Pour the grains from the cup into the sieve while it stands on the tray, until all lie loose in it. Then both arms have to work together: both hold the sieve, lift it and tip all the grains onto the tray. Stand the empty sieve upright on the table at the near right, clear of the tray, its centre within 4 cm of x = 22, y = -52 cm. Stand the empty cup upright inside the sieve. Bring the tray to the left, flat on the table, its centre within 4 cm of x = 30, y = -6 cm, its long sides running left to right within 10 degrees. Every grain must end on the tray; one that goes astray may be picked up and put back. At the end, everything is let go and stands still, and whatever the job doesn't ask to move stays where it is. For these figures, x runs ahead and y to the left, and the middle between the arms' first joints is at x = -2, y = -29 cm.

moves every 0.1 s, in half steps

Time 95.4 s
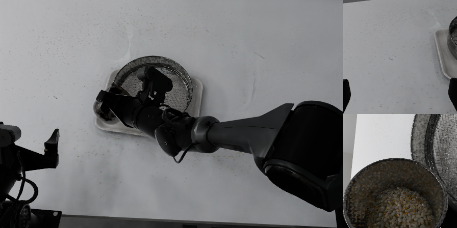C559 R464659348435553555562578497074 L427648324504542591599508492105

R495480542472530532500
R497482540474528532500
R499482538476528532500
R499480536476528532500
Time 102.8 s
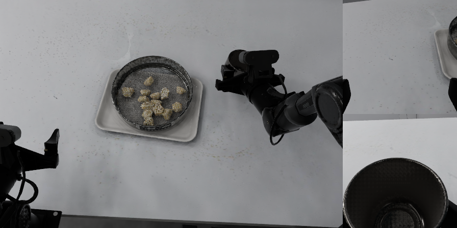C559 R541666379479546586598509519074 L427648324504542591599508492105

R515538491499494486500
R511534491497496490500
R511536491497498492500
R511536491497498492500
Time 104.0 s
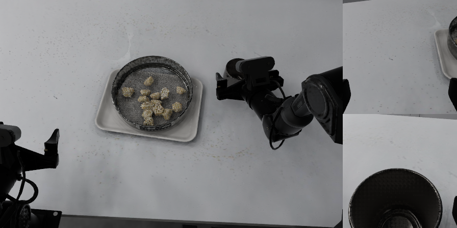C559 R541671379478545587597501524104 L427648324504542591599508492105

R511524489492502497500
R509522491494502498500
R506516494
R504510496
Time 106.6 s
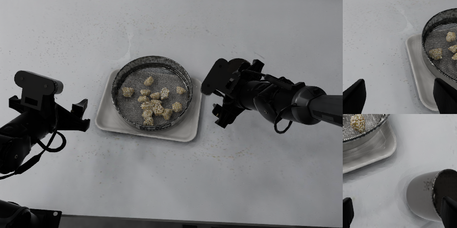C559 R532665359483580558549456575079 L444651346522554581595507470069

R463484489493468460488 L529498542504506498488
R463486491493468460488 L531498542504506498484
R465488491493470462488 L533500542504506498489
R465494491491468461488 L533500542504506498484
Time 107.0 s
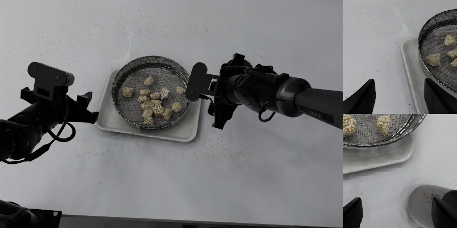C559 R527663357491585551526452584061 L448653351524555580594506467048

R467498486491468461488 L533500544504506498488
R467498486493468460488 L533500544504506496484
R467498486493468460488 L535502544502506496489
R467496488493466460488 L537502541502506496494
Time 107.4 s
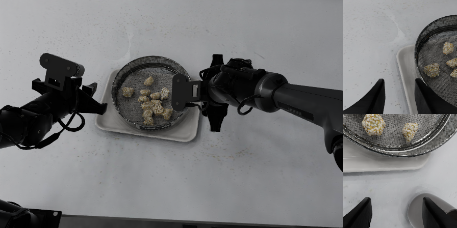C559 R523664355501589546500454589044 L452654357526555579594506465030

R467494488493466460488 L537502541502508498500
R467494488493466460488 L535502542504506498500
R467496486493466460493 L535502542504506498500
R467494486493466460500 L535502542504506496500
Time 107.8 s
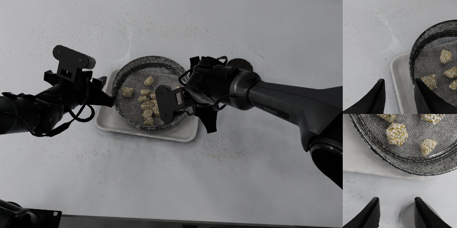C559 R518664352511590543475461589031 L456656363529556578592506462030

R469494486491466461500 L535504544504508496500
R469494486491466461500 L537504543502508496500
R471494486491466461500 L537504541502508496500
R473494486493468464500 L535502540502506496500
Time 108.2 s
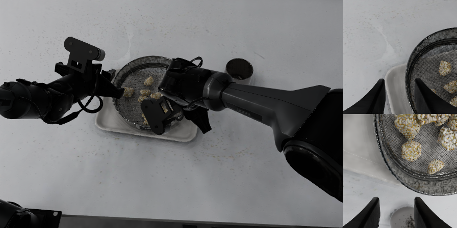C559 R513664351522589541452473584031 L461658370532555577591505459030

R475492488494472468500 L531504534502504498500
R479492492496476474500 L528502528504504498500
R486492495497484482500 L521500518
R488492495499486484500 L517500517
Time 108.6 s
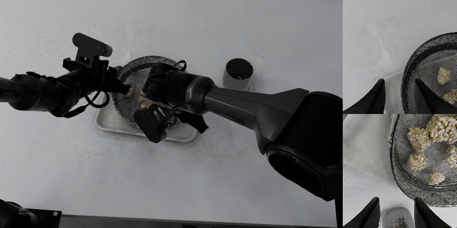C559 R511664349528587541440483578031 L464659373533555576590504457030

R488492495499488486500 L517498517504502498500
R486490495499486484500 L517498519504504496500
R484490495499486484500 L518498521
R484490495497486484500 L518498521
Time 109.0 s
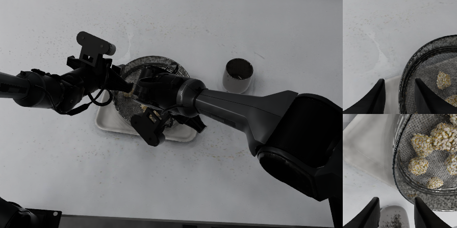C559 R509664348531586541434489574031 L466660375535555576590504456030

R488492495499490488500 L515496517
R492492497499492492500 L511496511
R494492498502496496500 L509494507
R496492500 L509496507
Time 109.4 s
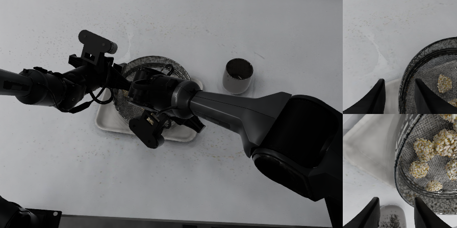C559 R508664348533585541431492572031 L466660376535555576589504456030

R496490500 L507494508
R494492500 L506494506
R496492500 L506494504
R498496500 L506496502
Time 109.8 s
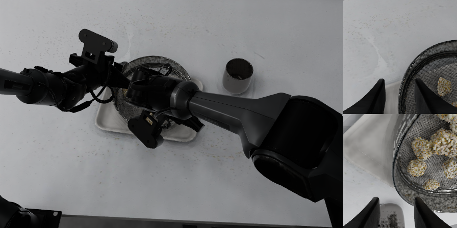C559 R508663348533584542430492571031 L467659377536554576590504456030

L504498502
hold
hold
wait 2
R498516502500502498500 L500520502
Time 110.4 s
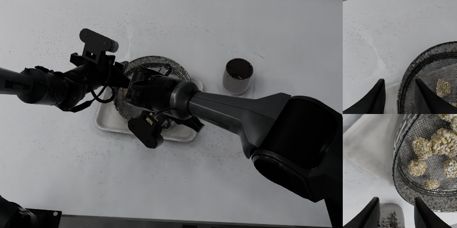C559 R508663348533584542430492571031 L467659377536554576589504455030

R498530504 L500534504
R500538504498504496500 L500540506
R500530502 L500528502
R496526504 L498524500
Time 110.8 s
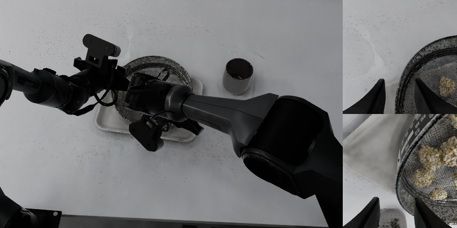C559 R508668348537584540431496572031 L468665378536553576590503455030

R494520504 L498522500
R494522504 L498524498
R494522504 L498522498498500502500
R494522504502502502500 L496522498
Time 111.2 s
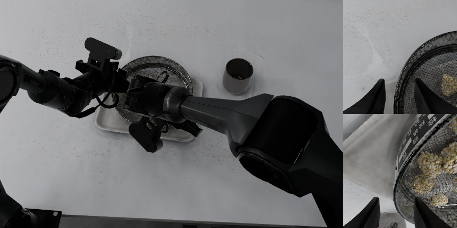C559 R508670349537584541431495572031 L468668379536553576589503455030

R498524502 L496522498
R498524502 L496520498
R496516502500500502469 L496512498500500502470
R496510502500500502469 L496506498500500502470
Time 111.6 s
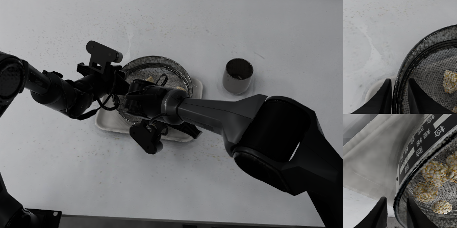C559 R508673349538583540432496573011 L468670379537554576589503455013

R496508500500500502483 L496504498500500502484
R496506500500500504495 L496504498498500500490
R496506500500500504495 L496504498498500500490
R496506500500500504495 L496504498498500500490
R496504500 L498504498
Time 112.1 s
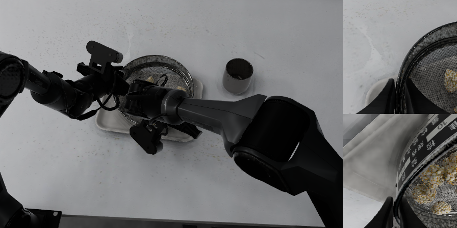C559 R509673349538583540432496573005 L468670379537554576589504455010

R498504500 L498504498
R498504500 L498504498
R498504500 L498504498
L498504498
